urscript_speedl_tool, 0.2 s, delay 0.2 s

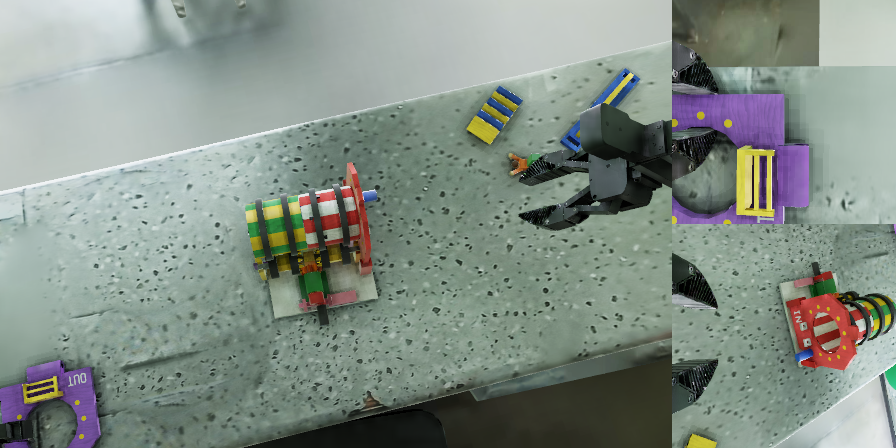R 267 805 304, -57 82 6, 9 -1 100, 45. L -488 995 -6, 0 100 3, 97 0 24, 31. Camera 1018, 0 95 31, 100 0 0

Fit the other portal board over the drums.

speedl(in_tool([0.000, 0.000, 0.000, 0.00, 0.00, 0.00]), a=5) # right
rq_move(143) # right
speedl(in_tool([0.004, -0.001, -0.066, 0.00, 0.00, 0.00]), a=5) # left
rq_move(255) # left
